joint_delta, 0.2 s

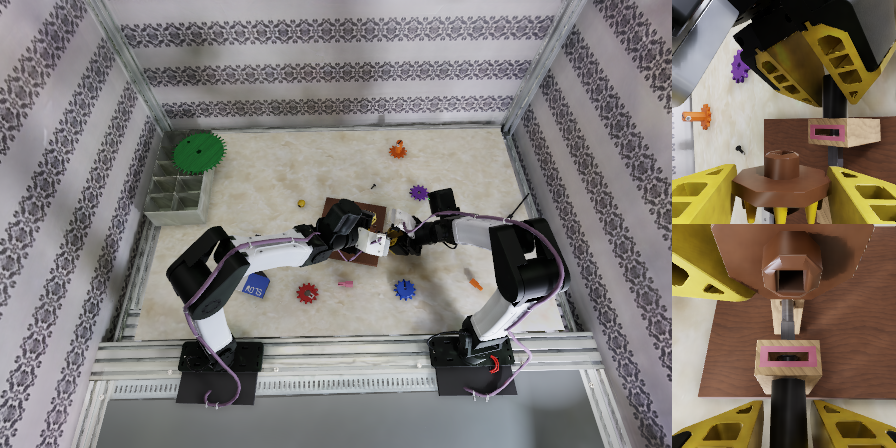R joints 12 95 41 -9 -47 -55, 289 -125 51, 16 78 -61, 98 -21 -1, 22. L joints -49 101 56 7 0 64, 297 -69 106, 49 -62 -61, -68 17 -72, 44. Camera -177 22 957, 50 0 -87, -2 -100 -1

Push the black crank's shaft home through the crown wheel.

R500500499501500501489 L500500500500500500490
